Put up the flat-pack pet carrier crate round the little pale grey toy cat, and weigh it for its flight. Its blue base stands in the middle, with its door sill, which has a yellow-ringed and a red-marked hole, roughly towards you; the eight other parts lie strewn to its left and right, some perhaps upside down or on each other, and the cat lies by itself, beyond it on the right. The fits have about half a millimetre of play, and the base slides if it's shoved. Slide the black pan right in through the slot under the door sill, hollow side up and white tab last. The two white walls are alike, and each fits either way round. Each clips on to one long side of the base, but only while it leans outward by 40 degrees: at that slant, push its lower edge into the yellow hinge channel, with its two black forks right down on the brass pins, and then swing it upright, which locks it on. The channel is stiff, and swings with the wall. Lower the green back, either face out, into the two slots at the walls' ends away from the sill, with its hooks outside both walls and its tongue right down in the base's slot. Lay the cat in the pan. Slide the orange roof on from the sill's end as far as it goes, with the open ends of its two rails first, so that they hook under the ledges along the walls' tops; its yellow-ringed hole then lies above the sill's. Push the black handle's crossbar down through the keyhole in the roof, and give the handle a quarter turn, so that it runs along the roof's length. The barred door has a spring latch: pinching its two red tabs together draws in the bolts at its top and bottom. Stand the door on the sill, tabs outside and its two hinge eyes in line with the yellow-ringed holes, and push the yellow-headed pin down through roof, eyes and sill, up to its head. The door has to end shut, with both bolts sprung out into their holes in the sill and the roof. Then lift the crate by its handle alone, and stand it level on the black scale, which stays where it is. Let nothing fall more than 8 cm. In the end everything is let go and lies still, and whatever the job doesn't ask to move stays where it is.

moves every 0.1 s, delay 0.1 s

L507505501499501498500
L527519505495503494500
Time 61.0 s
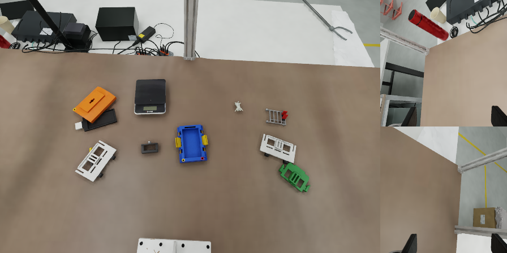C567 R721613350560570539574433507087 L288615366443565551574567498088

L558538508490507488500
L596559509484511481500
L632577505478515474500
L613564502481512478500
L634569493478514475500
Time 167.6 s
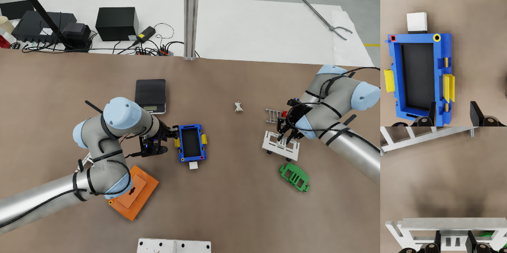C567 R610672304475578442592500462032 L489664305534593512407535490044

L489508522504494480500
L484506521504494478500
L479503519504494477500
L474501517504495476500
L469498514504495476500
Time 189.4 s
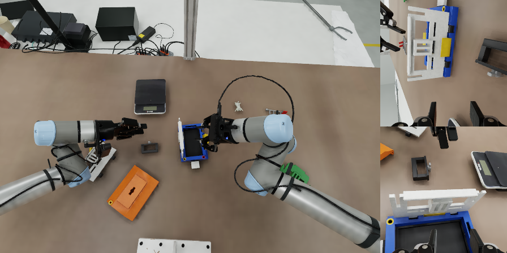C567 R515655306436573526509474596044 L462660313583550526452587485044

R555467482516507478500
R548470484513505482500
R537476487509503486500
R524484491506502491500
R514491494503501495500
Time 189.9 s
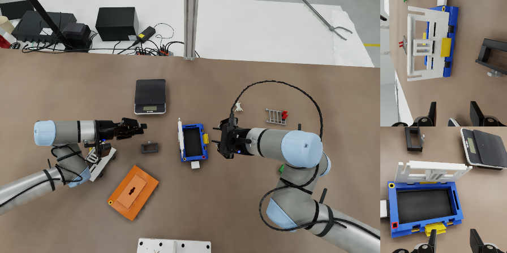C567 R530646302455579542509457590044 L462660313583550526452587485044

R507496496502500497500
R503499497
R501500498
hold
hold
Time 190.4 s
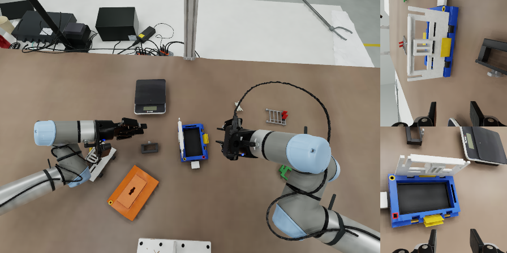C567 R533644301457579544508455589044 L462660313583550526452587485044

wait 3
R503504498500501499500
R512514493500501494500
R526528485500501487500
R545543474500500478500
R564556462500499469500
R584563451500497460500
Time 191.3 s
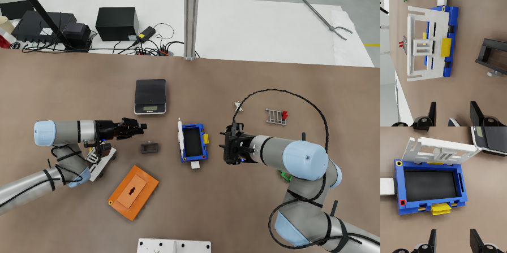C567 R538650298466583544504454589044 L462660313583550526452587485044

R602564441500493453500
R583548452500494462500
R593541448501490458500
R601531446501486454500
R612522443500482449500
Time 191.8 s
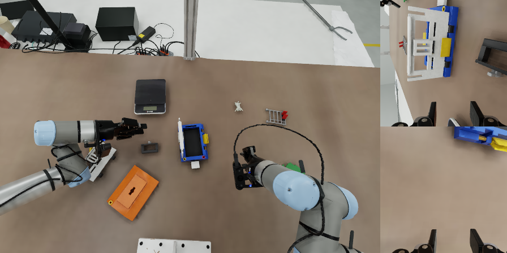C567 R565667282501590544480457588044 L462660313583550526452587485044

R618510443500478445500
R614498448499475445500
R604487455499474448500
R588480465499475453500
R570478474499478461500
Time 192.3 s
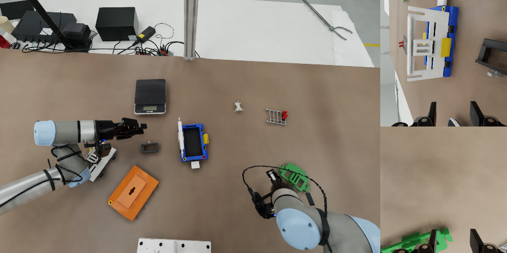C567 R598670266538579548443479579044 L462660313583550526452587485044

R550481483499483471500
R531486490499489482500
R517491495499494490500
R509495497499497495500
R504498499
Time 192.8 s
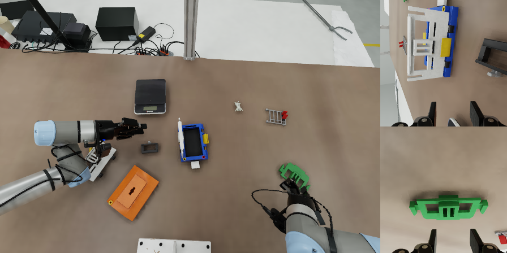C567 R613665261550567555427498568044 L462660313583550526452587485044

R502499499
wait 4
L499501500503502501500
L497501500506504503500
L496502500510507505500
L494503500513509507500
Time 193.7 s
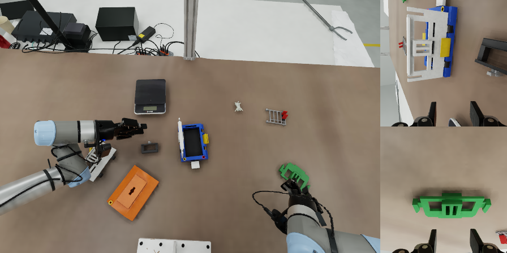C567 R613665260551566555426500568044 L462660313583550526451586487044

L492502500517512508500
L490503501520515510500
L488503501523518511500
L487503501526520512500
L486504501528522513500
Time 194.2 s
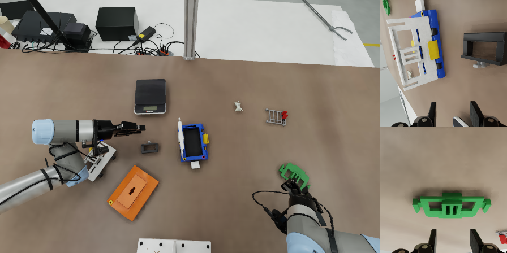C567 R613665260551566555426500568044 L459661313581553524443582510044

L485504500530524514500
L485504500531525514500
L484504500532526515500
L484504500532527514500
L483504500532527514500
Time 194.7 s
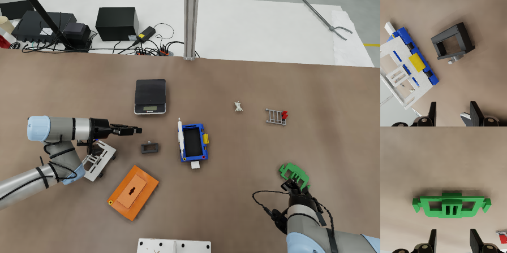C567 R613665260551566555426500568044 L455662313579558521440564548044

L483504500531528514500
L484503500530527513500
L484503500529527513500
L485502499527526512500
L486502499525524511500
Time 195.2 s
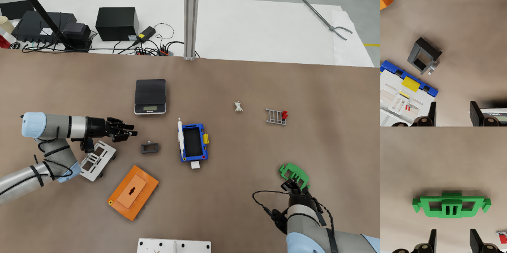C567 R613665260551566555426500568044 L450664313576563519451535580044

L487502499523522509500
L489502499520520508500
L490501500517517506500
L492501500514514505500
L494500500510510504500
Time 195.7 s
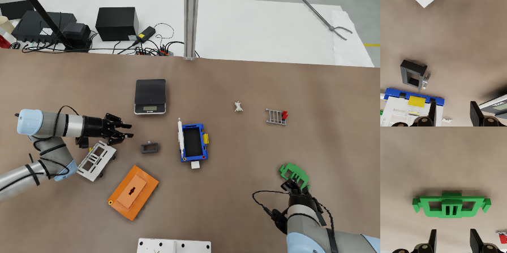C567 R613665260551566555426500568044 L447664312573566517469511594044

L496500500506506503500
L498499500503503502500
hold
hold
hold
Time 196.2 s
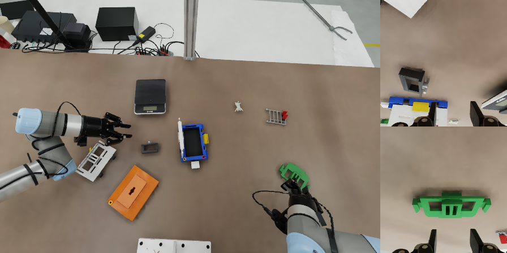C567 R613665260551566555426500568044 L446665312572567516475504597044

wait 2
L499500501501501500500
L498500501503503500500
L497501500505505501500
L495501500508509503500
L494502499511512504500
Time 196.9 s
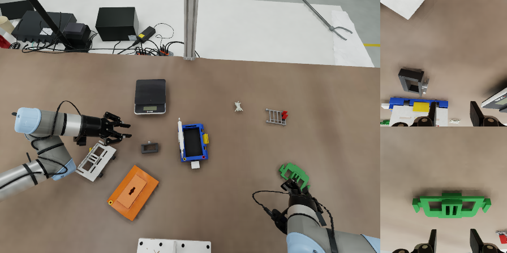C567 R613665260551566555426500568044 L445664312572567516477502597044

L491502499514515506500
L490502498517519507500
L488502498520522507500
L487502497522525508500
L486502497524527508500
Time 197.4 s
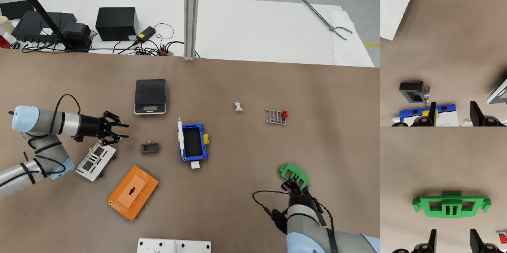C567 R613665260551566555426500568044 L443665312571569514494486599044

L485502497525529509500
L484502497526530509500
L484502496526532509500
L483502496527532508500
L483502496526533508500
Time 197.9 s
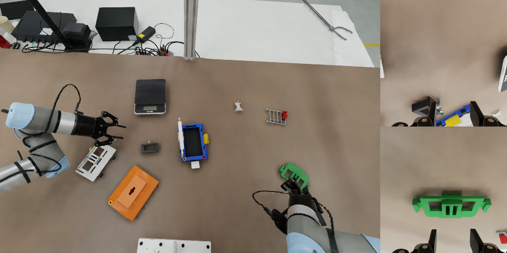C567 R613665260551566555426500568044 L438665311568572512525462589044

L483502496526533507500
L484501496525532507500
L485501496524531507500
L485501496522530506500
L486501496521528505500
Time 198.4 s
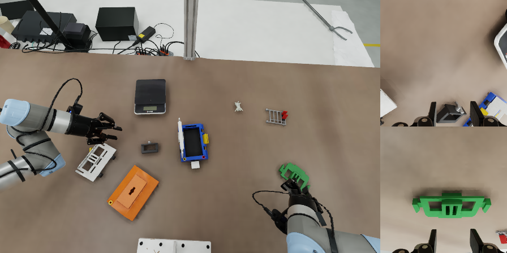C567 R613665260551566555426500568044 L433666310566575509555444562044

L487500496519526505500
L489500496516523504500
L491500497514520503500
L493500498511516502500
L495500498508511502500
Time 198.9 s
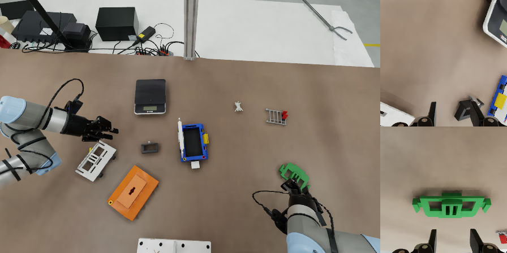C567 R613665260551566555426500568044 L429666308564577506571438534044

L497500499505507501500
L498500499503504501500
hold
hold
hold
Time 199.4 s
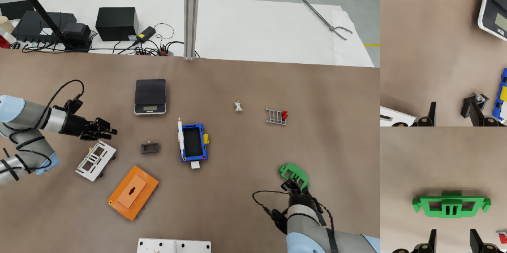C567 R613665260551566555426500568044 L428666308563577505574438525044

hold
hold
L499501500502502500500
L497501499504505501500
L496500499506509501500
L493500498509514502500
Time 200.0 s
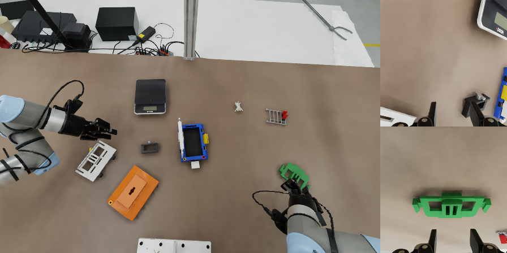C567 R613665260551566555426500568044 L428666308563577505575437522044

L492500498512518502500
L490499497514521502500
L488499496516524503500
L487499496518527503500
L486499495519530503500
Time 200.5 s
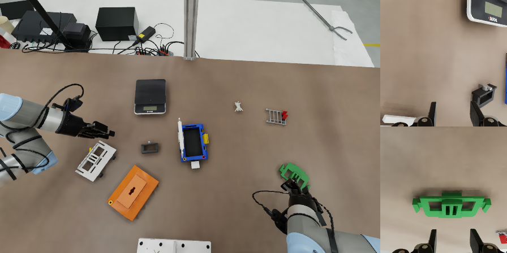C567 R613665260551566555426500568044 L425666307562578503578438500044

L485499495521532503500
L484498494521534502500
L484498494522535502500
L484498494522535501500
L484498494522536501500
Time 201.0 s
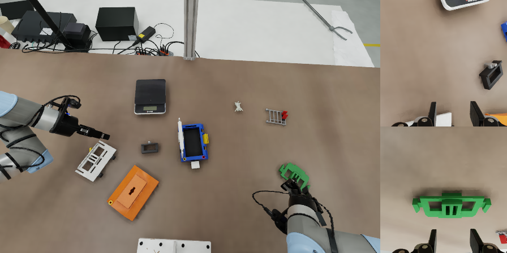C567 R613665260551566555426500568044 L421665306560580500573444461044

L484497494521535501500
L484497494521535501500
L485497494520533500500
L486497494519532500500
L487497495517530499500
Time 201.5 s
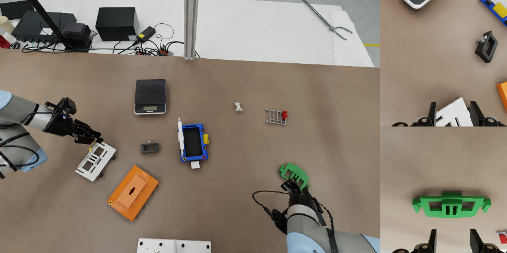C567 R613665260551566555426500568044 L416665304559581496553458426044

L488497495515527499500
L490497496513524499500
L491498496511520499500
L493498497509516499500
L495499498507512499500
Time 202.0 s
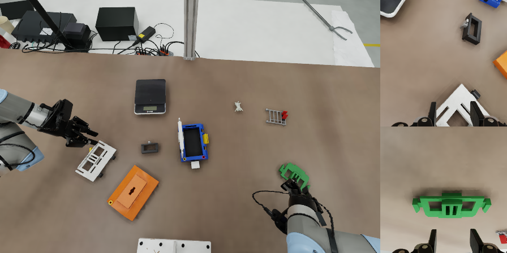C567 R613665260551566555426500568044 L413664302558581492530470409044

L497499499505508500500
L498500499503504500500
hold
hold
hold
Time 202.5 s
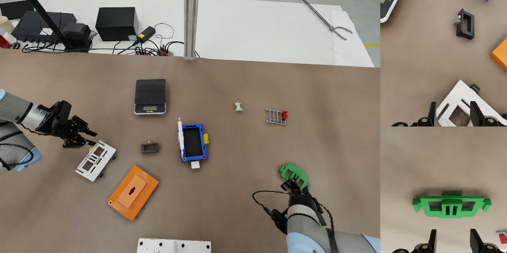C567 R613665260551566555426500568044 L411664302557582492522475406044

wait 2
L500500499500502500500
L498500496501505500500
L495501492503511499500
L491501488506517499500
L488501483508523498500
L485501480510528498500
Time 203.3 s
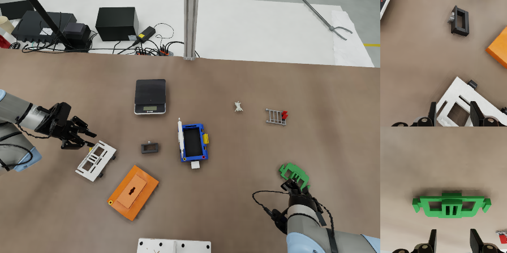C567 R613665260551566555426500568044 L410664300557582489514478404044

L483501477511532496500
L482500475511534495500
L482499475511535494500
L482499476511533494500
L484498479510530494500
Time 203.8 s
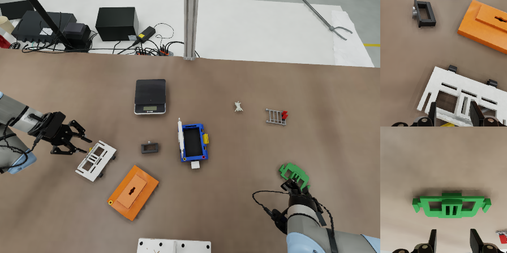C567 R613665260551566555426500568044 L406664293555581480481489402044

L487498482508525494500
L490498487506519495500
L494498491504513497500
L496499495502507498500
L498499498501504499500
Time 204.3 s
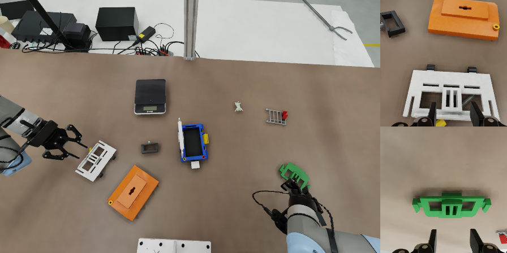C567 R613665260551566555426500568044 L402664288553580473458498409044

hold
hold
hold
hold
L501505500
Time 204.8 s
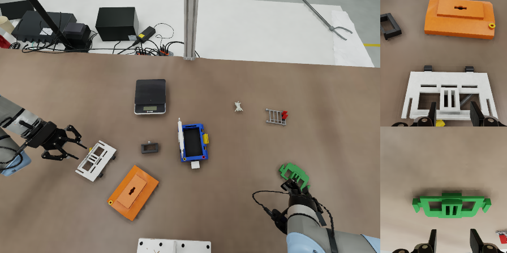C567 R613665260551566555426500568044 L402664287553580472455499411044

L503511499
L505517499501501499500
L505516498
L506518498
L507519497
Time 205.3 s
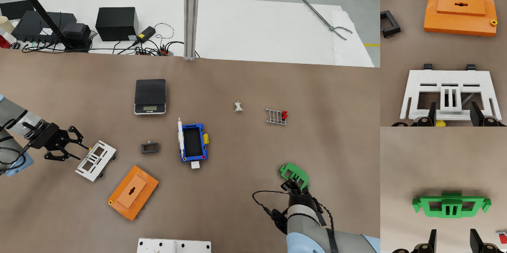C567 R613665260551566555426500568044 L402667288553580472455499411044

L507521497501501499500
L506517497
L507516497
L508514496
L509514496
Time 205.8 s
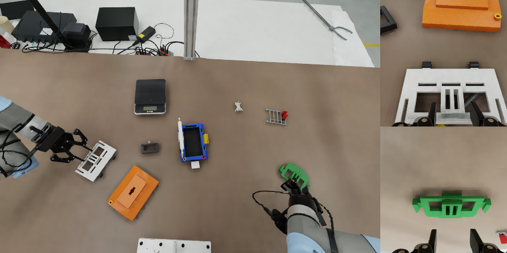C567 R613665260551566555426500568044 L404672287554580473454501411044

L510513495
L508510496
L506508496
L505506497
L504505498
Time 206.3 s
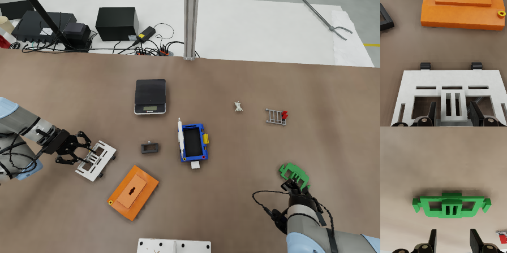C567 R613665260551566555426500568044 L406675286554580473454501411044

L504505498
L503504498500500500460
L503503498500500500460
L502502499500500500460
L502501499
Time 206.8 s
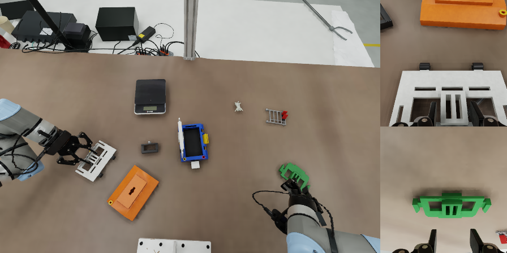C567 R613665260551566555426500568044 L406676286554580473454501411038

L502501499500500500468
L502500499500500500468
L501500499500500500468
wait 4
L501495499
L501489499
L500486500
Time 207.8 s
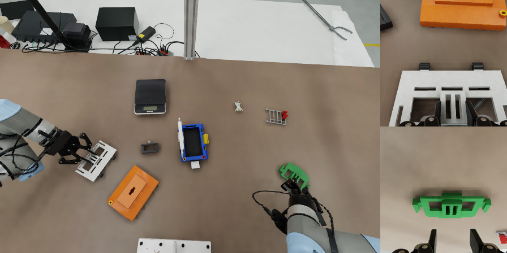C567 R613665260551566555426500568044 L407676285554580473454501411032

L500482500
L499479501
L499480501
L499485501
L499490501
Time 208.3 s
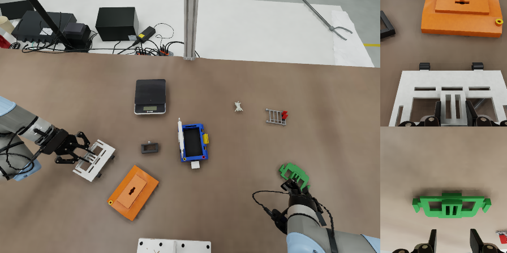C567 R613665260551566555426500568044 L407671285554580473454501411032

L499494501
L499497501
L499498501
hold
hold
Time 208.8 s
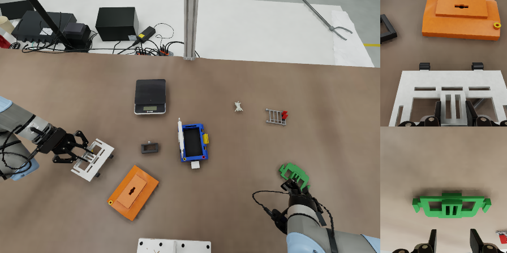C567 R613665260551566555426500568044 L407669285554580473454501411032

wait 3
L510499508502501500490
L536492526508504499490
L576480551517508497490
L622460577527513495490
L609463566524512495490
L583470548518509496490
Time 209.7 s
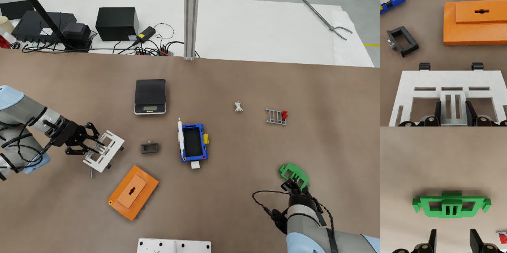C567 R613665260551566555426500568044 L422665296554582479449512415032

L606452557524511496490
L639426569532514496490
L622433559528513496490
L594445543522510497490
L610424546527512497490
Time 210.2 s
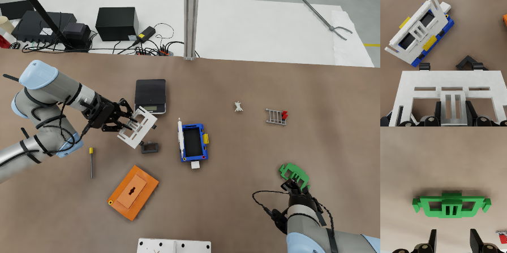C567 R613665260551566555426500568044 L456649315556583495440536428032

L583440533520509498490
L613409541529512498490
L589426530522509499490
L606401531528511499490
L580422521521508499490
